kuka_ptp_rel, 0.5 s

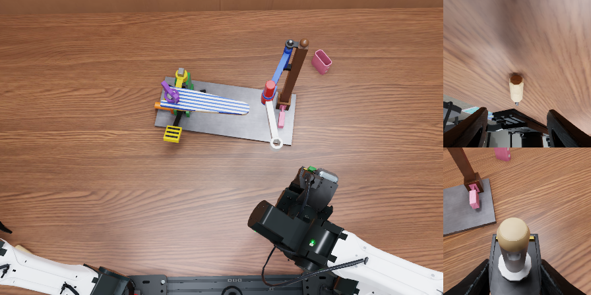R joints 59 63 27 -36 53 76, 217 -160 105, 78 -27 -56, -39 -91 -11, 40. L joints 65 124 93 -88 -3 6, 113 518 63, -25 -42 -87, 86 -52 1, 50. Camera 27 32 912, 33 -1 -95, -2 -100 0

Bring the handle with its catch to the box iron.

R: PTP_REL {A1 -4.85, A2 10.86, A3 -3.28, A4 16.67, A5 1.79, A6 -3.26}
R: GRIP(0.0)
L: PTP_REL {A1 0.00, A2 0.00, A3 -0.17, A4 0.16, A5 0.08, A6 0.23}
L: GRIP(50.7)
